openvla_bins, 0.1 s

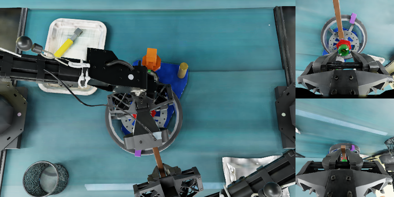R 34 180 660, -14 -23 96, -96 26 -8, 13. L -15 24 685, 0 28 96, -98 18 -5, 51. Camera 775, -1 -28 -96

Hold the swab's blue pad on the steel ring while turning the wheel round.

128 128 128 128 128 128 0 128 128 128 128 117 91 191
